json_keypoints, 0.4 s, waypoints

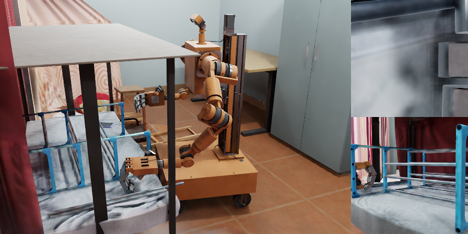R 321 -323 217, -5 99 12, -59 -12 80, 114, tips -131 -31 146, -225 -161 109, -204 -194 105, -174 -219 94. L 510 547 30, -10 -22 -97, 70 68 -22, 35, tips -135 62 127, -130 103 125, -105 128 125, -85 155 106. Base. Camera 587 2128 964, -17 -92 -34, -98 18 0
{"right": {"points": [326.8, -441.8, 202.6, 360.6, -314.5, 163.2, 281.4, -331.0, 270.0], "thumb": [-130.6, -30.8, 146.4], "index": [-225.3, -161.1, 109.4], "middle": [-203.7, -194.1, 105.2], "ring": [-174.4, -219.1, 94.0]}, "left": {"points": [521.3, 573.0, 146.4, 529.0, 565.1, 23.8, 490.5, 528.1, 36.1], "thumb": [-134.8, 61.5, 126.7], "index": [-130.2, 102.7, 125.0], "middle": [-105.4, 128.5, 124.8], "ring": [-85.0, 154.9, 105.6]}, "base": [0.0, 0.0, 0.000]}

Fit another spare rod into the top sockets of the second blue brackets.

{"right": {"points": [327.0, -441.6, 203.4, 360.8, -314.3, 164.3, 281.8, -330.8, 270.8], "thumb": [-131.2, -31.4, 146.0], "index": [-224.9, -160.8, 109.7], "middle": [-203.4, -194.0, 105.3], "ring": [-174.0, -218.9, 94.2]}, "left": {"points": [500.7, 567.7, 146.1, 507.3, 558.7, 23.6, 469.2, 521.9, 36.3], "thumb": [-135.1, 61.4, 126.8], "index": [-129.8, 102.4, 125.0], "middle": [-105.1, 128.1, 124.8], "ring": [-85.4, 155.1, 104.3]}}
